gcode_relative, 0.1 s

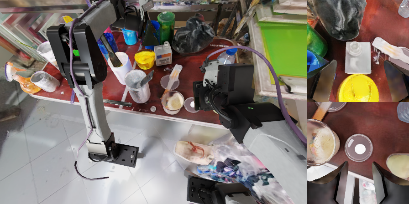R 301 -73 117, 61 33 -72, 48 -88 0, 42. L 538 191 174, 43 -81 -39, -88 -47 0, 84. Camera 52 -3 562, 37 21 -90, 33 -94 -9

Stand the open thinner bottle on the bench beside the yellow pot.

M2
